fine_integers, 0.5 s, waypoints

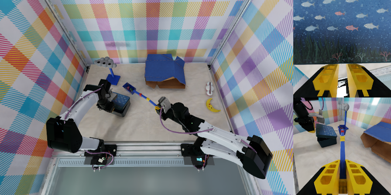R 226 -58 166, 62 68 -39, 74 -67 3, 11. L 241 260 106, 5 0 -100, -37 -93 -2, 16. Camera -109 0 850, 51 1 -86, 0 -100 -2
22638,-5760,16584,-21024,-9572,-14143,1058,24075,26017,10551,-30748,5875,-770,1625

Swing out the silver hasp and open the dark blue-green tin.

22655,-5769,16588,-21038,-9553,-14146,0,22202,26159,10055,-30659,6083,874,1174
